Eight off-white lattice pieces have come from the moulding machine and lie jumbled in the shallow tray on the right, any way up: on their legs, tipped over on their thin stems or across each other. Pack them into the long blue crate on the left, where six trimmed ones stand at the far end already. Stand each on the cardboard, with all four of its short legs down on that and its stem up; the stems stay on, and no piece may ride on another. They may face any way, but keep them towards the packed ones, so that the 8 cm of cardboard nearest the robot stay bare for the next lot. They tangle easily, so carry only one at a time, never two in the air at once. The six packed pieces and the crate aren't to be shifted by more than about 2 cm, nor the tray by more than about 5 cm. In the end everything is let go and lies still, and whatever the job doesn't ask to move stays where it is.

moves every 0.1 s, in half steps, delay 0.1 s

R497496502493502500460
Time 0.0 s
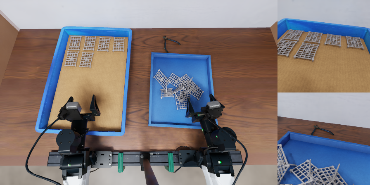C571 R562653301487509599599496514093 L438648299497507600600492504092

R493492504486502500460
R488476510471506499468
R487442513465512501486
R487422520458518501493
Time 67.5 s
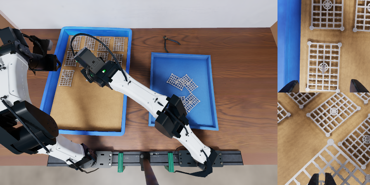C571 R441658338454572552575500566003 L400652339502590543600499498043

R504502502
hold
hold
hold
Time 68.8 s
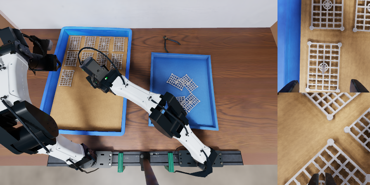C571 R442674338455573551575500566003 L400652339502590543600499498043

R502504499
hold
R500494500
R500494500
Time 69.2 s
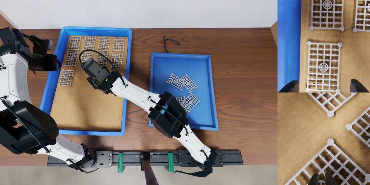C571 R442676338455573552575500566003 L400652339502590543600499498043

R500494500
R500494500
R500494500
R500494500498504501523
R499494498499502503523
R500494500501502502516
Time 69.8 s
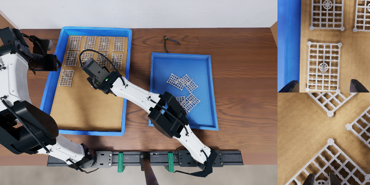C571 R442676338455573552575500566025 L400652339502590543600499498043

R500494500
R501492502
R501492502
R503484501500502500519
R502476499500502500519
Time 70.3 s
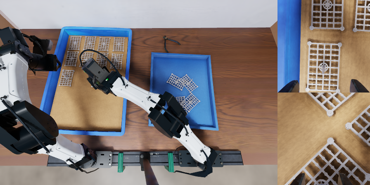C571 R442676338455573551576501565035 L400652339502590543600499498043

R505452497503502501509
R502422499
R500380500506500506500
R495336503509500511500
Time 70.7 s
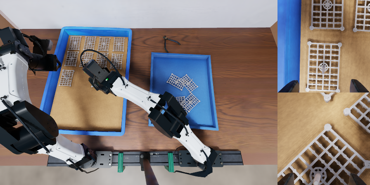C571 R445677336461578548576499565043 L400652339502590543600499498043

R507320500513500518500
R527326495513502518500
R570372479511504514500
R605426467509506511500
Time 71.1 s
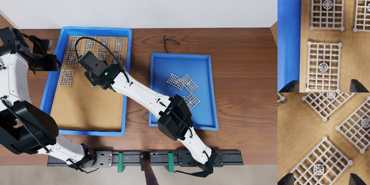C571 R447658335457574551576500565043 L400652339502590543600499498043

R637476463504508507500
R655500464503510505500
R655506461503510505500
R650502457504508507500
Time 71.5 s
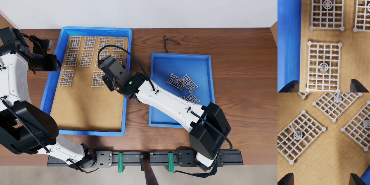C571 R472657327458572556580501560043 L400652339502590543600499498043

R646502455505506508500
R646504457505506508500
R645508456504504507500
R642510455504502507500
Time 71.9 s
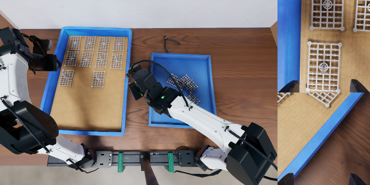C571 R495660320459569559584503554043 L400652339502590543600499498043

R639512454506502506500
R636514454506500506500
R633516451506500506500
R633516451507498507500
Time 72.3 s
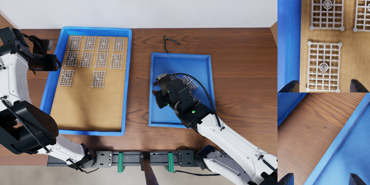C571 R525664312463567564589505546043 L400652339502590543600499498043

R629518449506496506500
R627524446505492504500
R621524445506488506500
R614522444509484506500
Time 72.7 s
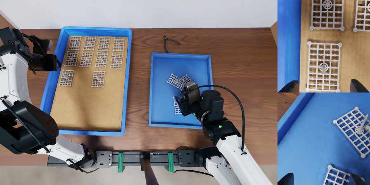C571 R553669304468566568593508535043 L400652339502590543600499498043

R595518452510480505500
R580514461515476505500
R547514484518472503500
R521514503520474502500
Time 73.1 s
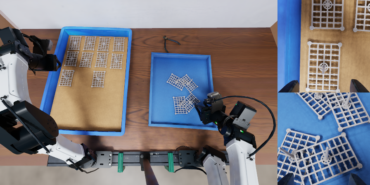C571 R572676297468567567594513532043 L400652339502590543600499498043

R496502517521476499500
R486502519514484500500
R483500511508488502500
R484500501503492505500
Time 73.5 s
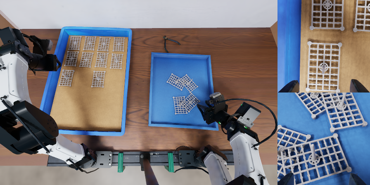C571 R574677300465563570592509539043 L400652339502590543600499498043

R485498498503492505500
R486498500503494505500
R486498500503494505500
R486496500503494505500
R488496500502494503500
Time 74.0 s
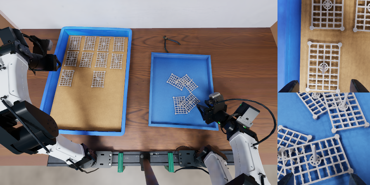C571 R573677300463562569591510540043 L400652339502590543600499498043

R491496501
R496498500
hold
hold
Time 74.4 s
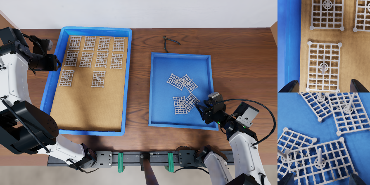C571 R571677300461561569590511541043 L400652339502590543600499498043

hold
hold
R484514501497494502500
R467530500490490504500
R466538510490492504500
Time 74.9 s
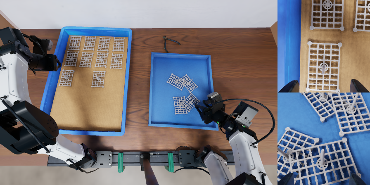C571 R569678300458561567588511546043 L400652339502590543600499498043

R475542516490498504500
R488538522491506501500
R492534524491510501500
R502526525494514499500
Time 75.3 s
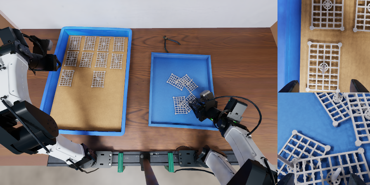C571 R564683305455561565586511550043 L400652339502590543600499498043

R508522523496516500500
R512516516496516500500
R512512511496514500500
R510510505496510500500
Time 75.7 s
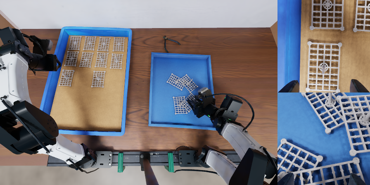C571 R565684309458561567588510546043 L400652339502590543600499498043

R508508502496508500500
R507508500497508499500
R507504500499506498500
R506506498497506499460
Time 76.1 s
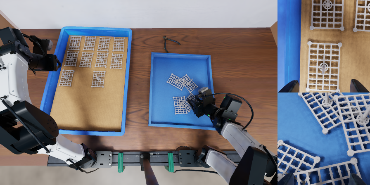C571 R565685309458561568589511545043 L400652339502590543600499498043

R506506498497506499460
R506504498497506499480
R504504500
R504504500
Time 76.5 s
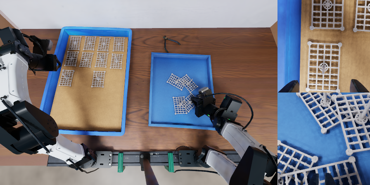C571 R565685309459561568589512544003 L400652339502590543600499498043

R503504498
R503500498
R503496498
R502486499
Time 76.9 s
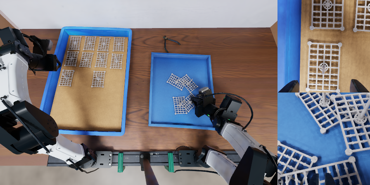C571 R566685309460561568590511543003 L400652339502590543600499498043

R502478499
R502468503
R502458511
R503456517508498497498
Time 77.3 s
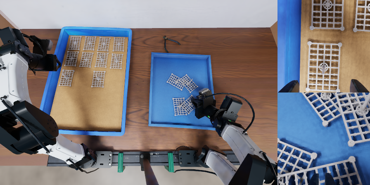C571 R565685306461565565590514541003 L400652339502590543600499498043

R505454523511496498498
R503458524511496498498
R503462524512496500498
R502466522512496500498
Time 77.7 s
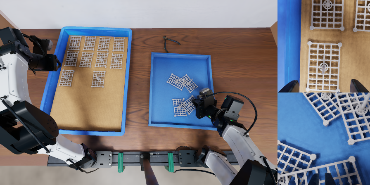C571 R566683306461565565591514540003 L400652339502590543600499498043

R502466522512496500498
R502466522512496500498
R502466522512496500498
R501472516509496499498
R496482509507496500498
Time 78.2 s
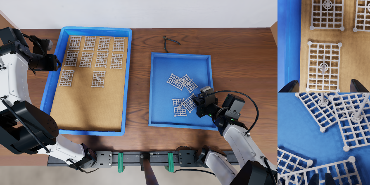C571 R566680308462563567591511541003 L400652339502590543600499498043

R497490502
R497496502
hold
hold
